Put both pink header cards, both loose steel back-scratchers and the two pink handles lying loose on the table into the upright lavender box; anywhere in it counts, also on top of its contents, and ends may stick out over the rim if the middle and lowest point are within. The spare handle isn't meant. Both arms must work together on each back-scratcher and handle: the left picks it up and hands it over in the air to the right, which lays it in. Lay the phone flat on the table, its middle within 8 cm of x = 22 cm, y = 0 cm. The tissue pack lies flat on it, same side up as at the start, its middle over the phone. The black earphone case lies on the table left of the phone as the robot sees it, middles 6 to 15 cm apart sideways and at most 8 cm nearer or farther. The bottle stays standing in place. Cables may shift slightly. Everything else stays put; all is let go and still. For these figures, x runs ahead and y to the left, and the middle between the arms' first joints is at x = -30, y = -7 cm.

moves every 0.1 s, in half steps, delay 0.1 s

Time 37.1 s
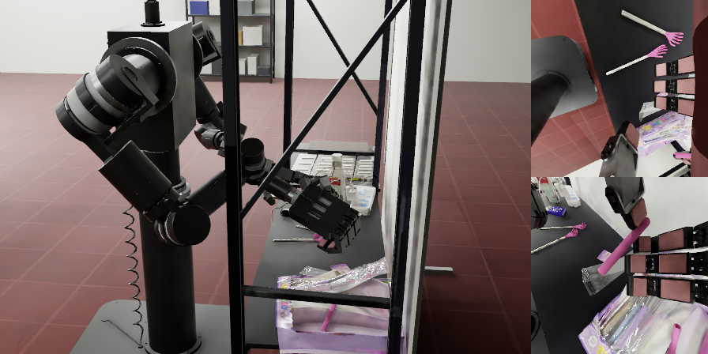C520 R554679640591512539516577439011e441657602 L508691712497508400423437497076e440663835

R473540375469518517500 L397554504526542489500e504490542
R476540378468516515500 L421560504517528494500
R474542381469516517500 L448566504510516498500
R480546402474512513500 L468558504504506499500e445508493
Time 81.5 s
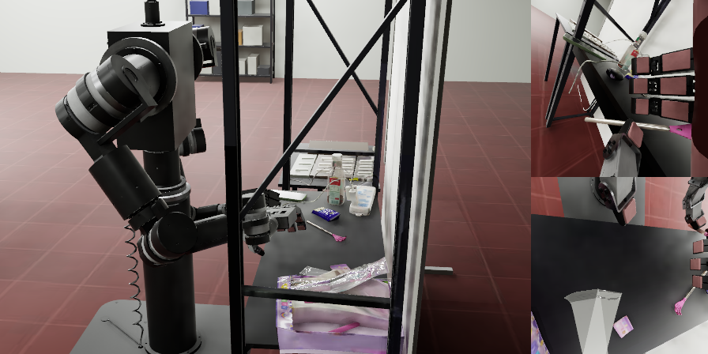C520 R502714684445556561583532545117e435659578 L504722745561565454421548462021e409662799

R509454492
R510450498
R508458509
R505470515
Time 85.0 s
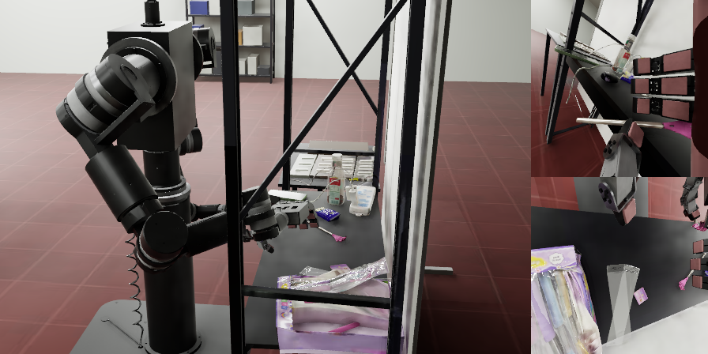C520 R510702664447556563584533542117e436654563 L504722743559572463419553475026e405661800

L500502498522506500500
L502500498522506500505
L500500498522506500505
L500500498522506498500
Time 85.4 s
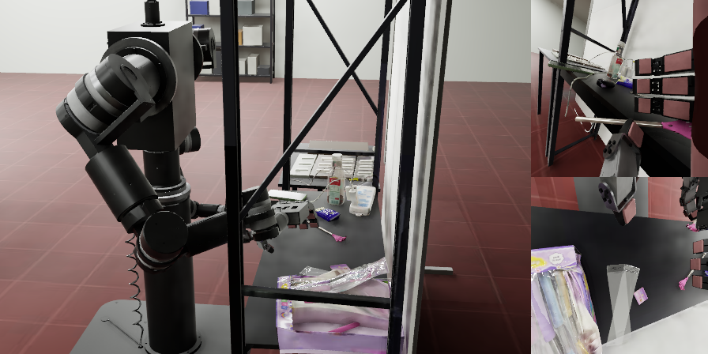C520 R510702664447556563584533542117e436654563 L504723743558577474418557488030e403661802

L500502498522508498500
L499502496518506498500
L500500498514504497500
L500500498508502498500
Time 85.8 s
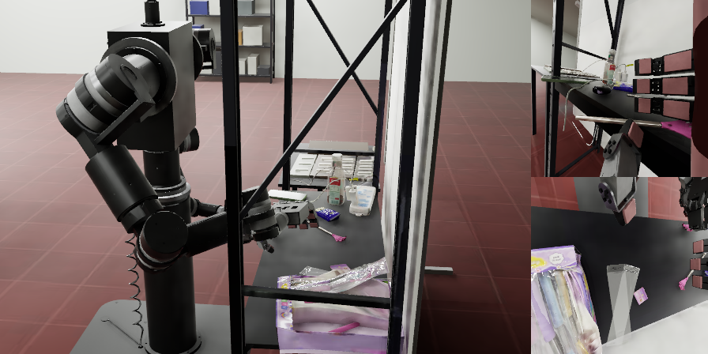C520 R510702664447556563584533542117e436654563 L504723742558580483419559501030e402661804

hold
hold
hold
L500500500504502499500
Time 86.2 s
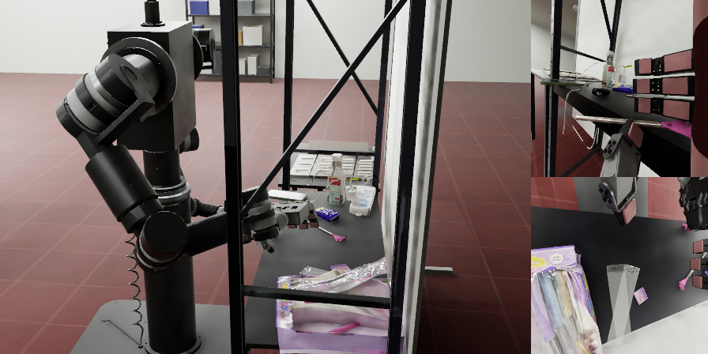C520 R510702664447556563584533542117e436654563 L504723742558580485420559502030e402661804

L500500500508504500500
L500500500508506500500
L500500500510506498500
L500500500510504498500
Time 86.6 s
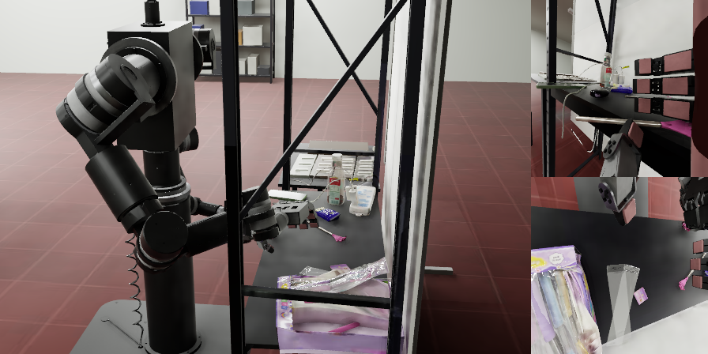C520 R510702664447556563584533542117e436654563 L504723742558580487420559508030e401661806

L500500500508504498500
L500500500508504498500e507504513
L500500498510502498500
L500500498508502498500
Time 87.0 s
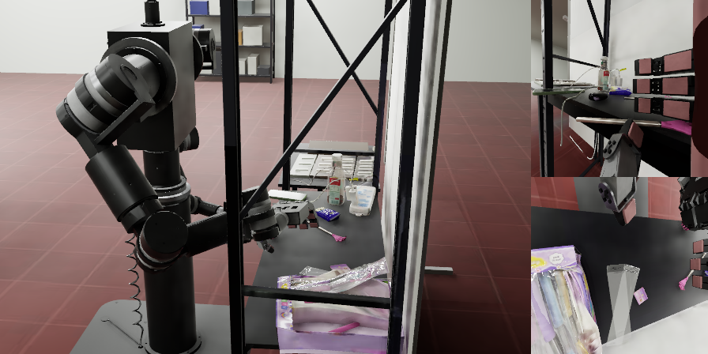C520 R510702664447556563584533542117e436654563 L504723742559580491421560514030e401662807

L500500498506504499500
L500500498508504498500
L500500500508504498500
L500500500506502499500
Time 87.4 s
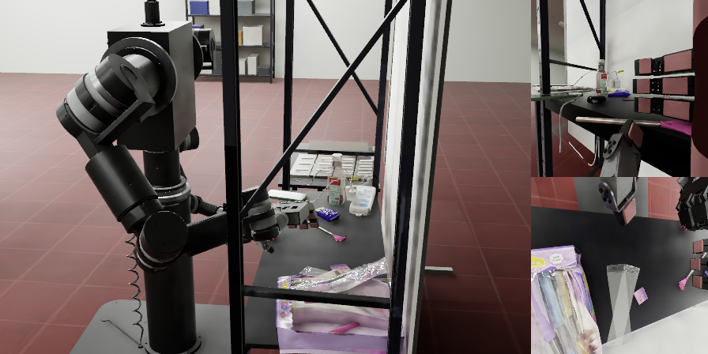C520 R510702664447556563584533542117e436654563 L504723741559580493422560518030e401662808

L500500500505502497500
L500502498506504499500e508504511
L500500498508504498500
L500500498506502499500
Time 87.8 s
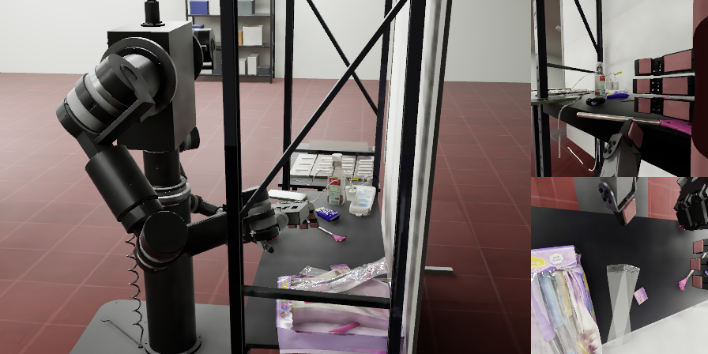C520 R510702664447556563584533542117e436654563 L504723741560580496423560523030e402662809

L500502498506502499500
L500500498506504499500
L500500500506504499500
L500500500505502497500
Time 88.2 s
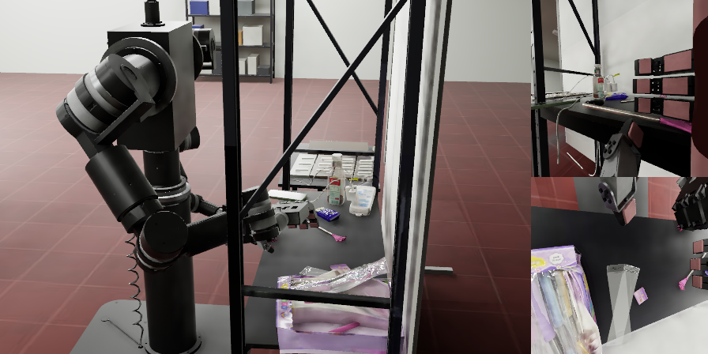C520 R510702664447556563584533542117e436654563 L504723741561579498424559526030e402662810

L500500500500500500500
L500500500500500500500
hold
hold
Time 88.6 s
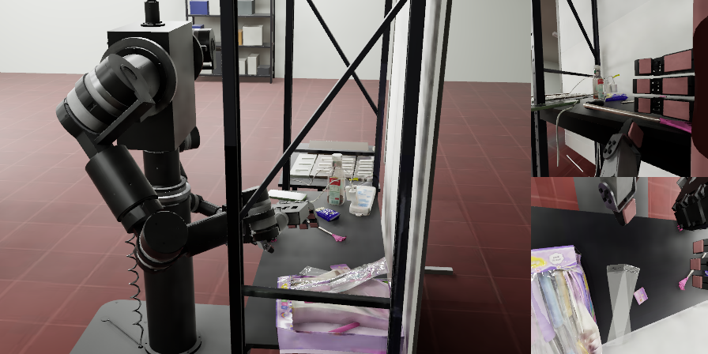C520 R510702664447556563584533542117e436654563 L504723741562579498425560527030e402662810

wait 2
L500500500500500500507
L500500500500500500507
L500500500500500500505
hold
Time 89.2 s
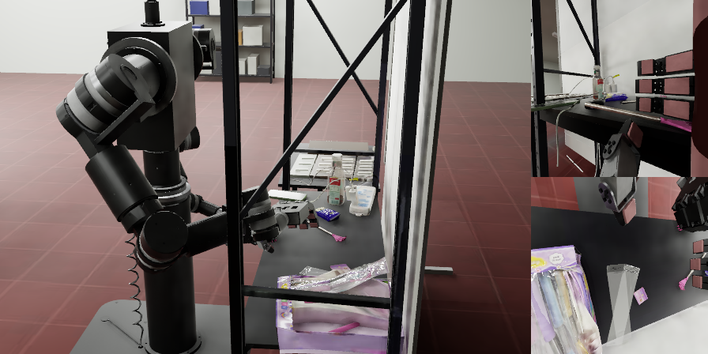C520 R510702664447556563584533542117e436654563 L504723741562579498425560527038e402662810

L500500502
hold
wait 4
L500500500500500500510
L500500502500500500510
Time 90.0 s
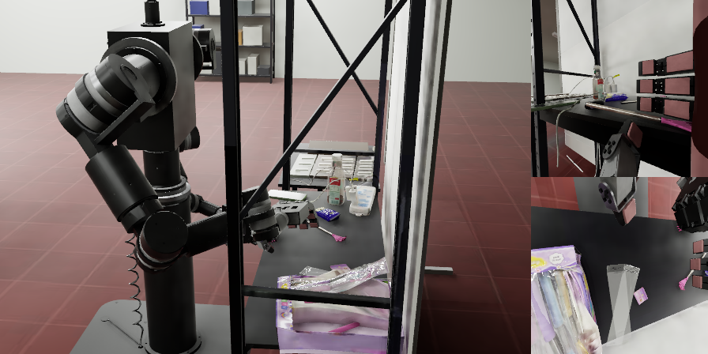C520 R510702664447556563584533542117e436654563 L504723741562579498425560527043e402662810

L500500502500500500508
L500500502500500500506
L500500502500500500507
L500500500500500500505
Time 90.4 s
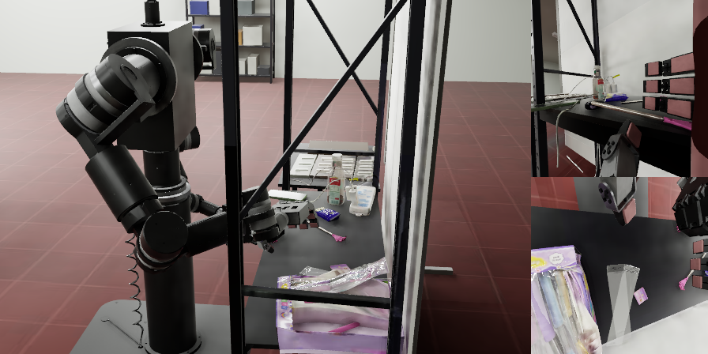C520 R510702664447556563584533542117e436654563 L504723742562579498425560527057e402662811

hold
hold
hold
hold
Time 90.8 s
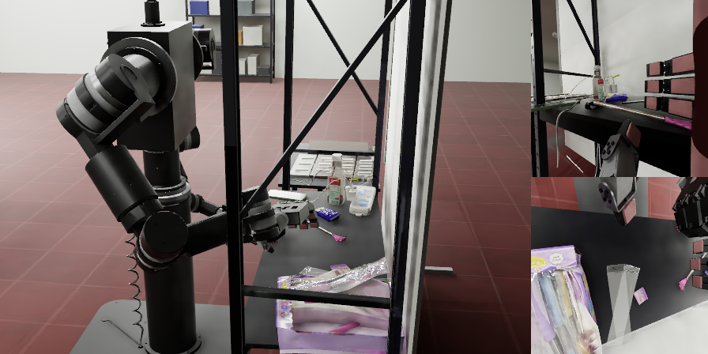C520 R510702664447556563584533542117e436654563 L504723742562579498425560527059e402662811

hold
R491502508500502502500 L498496500
R481506516 L498492500
R474508524501500504500 L500490500
R471508528501500506500 L500490500
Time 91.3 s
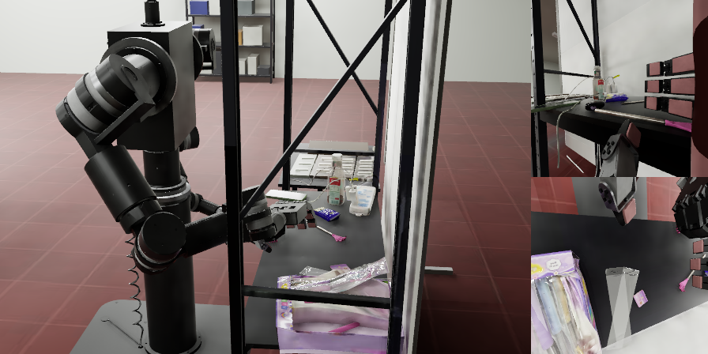C520 R507703666446555564584534541117e434655564 L504722742562579498425560527059e401662811

R471506528501502506500 L497478505
R469508527499502506500 L495464507
R469508527499500506500 L497468515485502505500
R471508528501500506500 L500476520471502510500e506504562
